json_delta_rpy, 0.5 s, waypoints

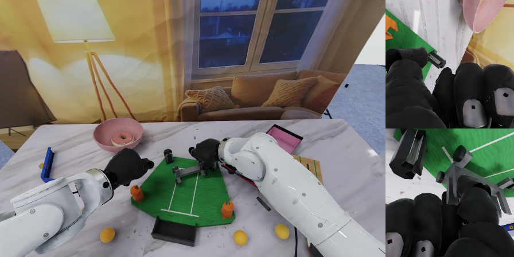R 536 -29 89, -8 24 -97, -96 -29 1, 17, tips -51 -115 189, -41 -141 197, -50 -116 104, -25 -109 113, -14 -106 107. L 466 177 159, 43 10 -90, 79 -52 32, 31, tips -22 118 209, -10 147 209, -23 116 122, -2 110 119, 11 106 111. Camera 164 -9 619, 72 1 -69, 0 -100 -2

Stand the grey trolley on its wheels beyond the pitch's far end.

{"right": {"position": {"x": 72.3, "y": -13.6, "z": -6.3}, "rotation": {"roll": 0.2, "pitch": -0.3, "yaw": -19.1}, "grip": 0.00, "thumb": {"thumb_x": 0.0, "thumb_y": -0.1, "thumb_z": 0.0}, "index": {"index_x": 0.0, "index_y": -0.1, "index_z": 0.1}}, "left": {"position": {"x": 0.0, "y": -0.2, "z": 0.0}, "grip": 0.35, "thumb": {"thumb_x": 0.6, "thumb_y": 0.5, "thumb_z": -0.2}, "index": {"index_x": 0.1, "index_y": -0.1, "index_z": -0.1}}}
